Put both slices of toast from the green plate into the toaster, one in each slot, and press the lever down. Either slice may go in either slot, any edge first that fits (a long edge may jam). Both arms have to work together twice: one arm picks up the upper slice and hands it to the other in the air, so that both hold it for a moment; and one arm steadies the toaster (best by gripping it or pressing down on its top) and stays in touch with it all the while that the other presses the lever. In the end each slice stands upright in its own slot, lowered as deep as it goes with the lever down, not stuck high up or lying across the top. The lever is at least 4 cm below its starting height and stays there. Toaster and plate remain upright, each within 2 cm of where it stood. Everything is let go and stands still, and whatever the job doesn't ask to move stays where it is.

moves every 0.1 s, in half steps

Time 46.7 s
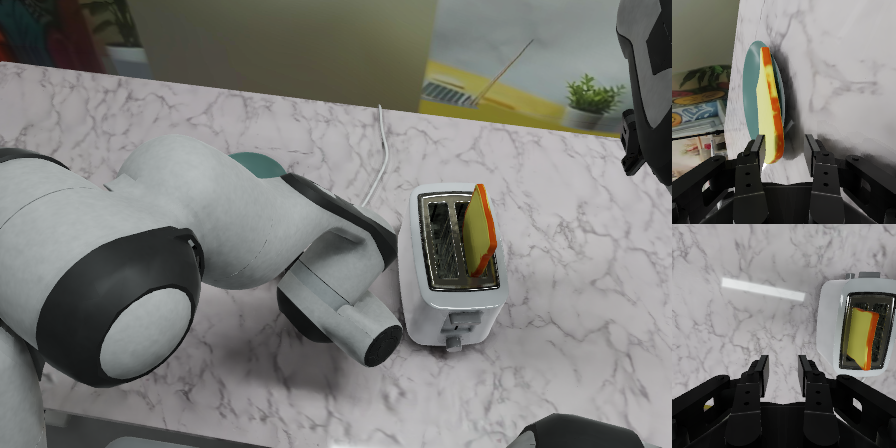C560 R596637346496600502400496494027e543565239 L473719365447545572528589464036e453588291

R517494493494500499500
R517494493494500499500
R517494493
R514496496
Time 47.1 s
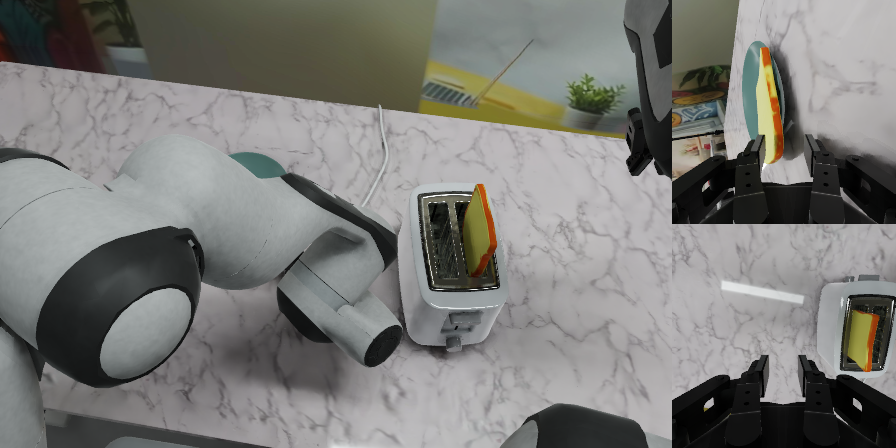C560 R597636346495600500400495494027e544566240 L473719365447545572528589464036e453588291

R510498499
R504500499
hold
hold
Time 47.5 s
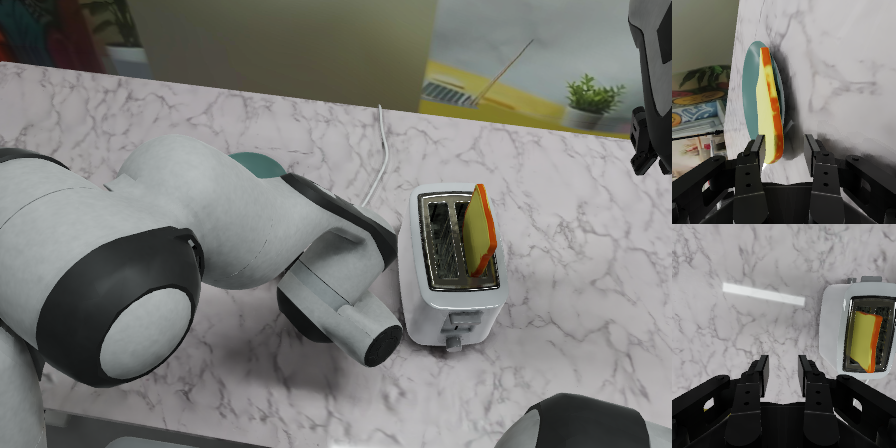C560 R598636346496600499400496494027e544566241 L473719365447545572528589464036e453588291

hold
hold
R496500499
R496500499
R496500499
R496500499
R496500499
R496500499
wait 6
L493502509
L487502518
L482504527
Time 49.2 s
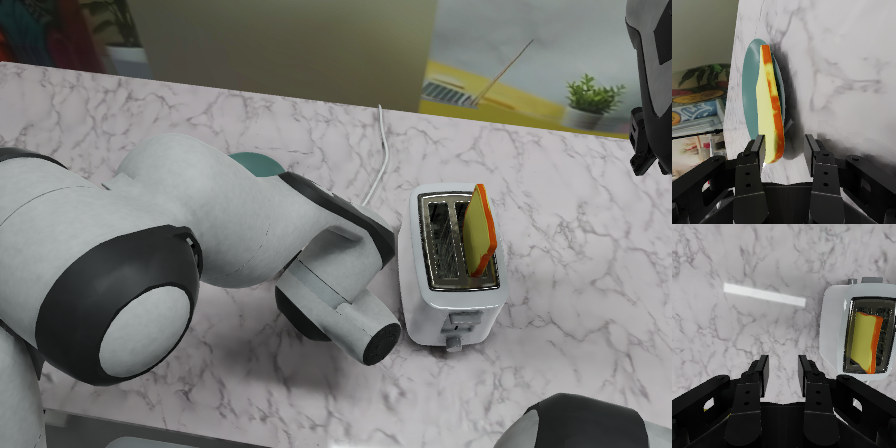C560 R598636346496600499400496494027e544566241 L472719366447545571528589464036e452588291

L479504534
L482504539
L482504541
L489504536501506504500
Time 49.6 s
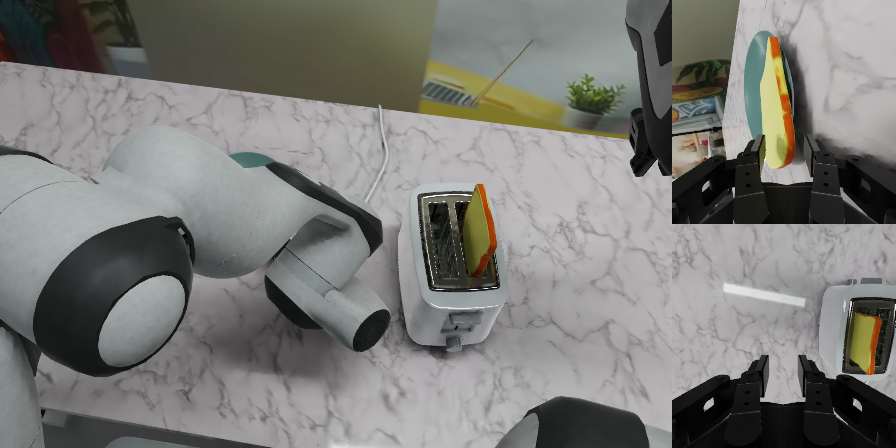C560 R598636345496600499400496494027e544566240 L468719370446546571529589465036e451588292

L494504529499506504500
L501506522499506504500
L505506518500506502500
L506506513500506502500
